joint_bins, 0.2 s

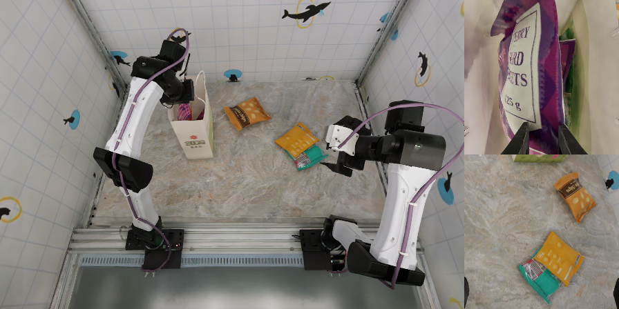R joints -13 60 91 -94 -39 -87, 182 -237 349, 49 53 -69, 87 -26 42, 96. L joints -20 108 126 -82 -5 -19, 403 187 295, 44 -6 -90, 2 -100 7, 18. Camera -174 0 943, 49 3 -87, 1 -100 -3

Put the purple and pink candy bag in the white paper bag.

128 128 128 128 128 128 255 130 132 117 134 131 128 13
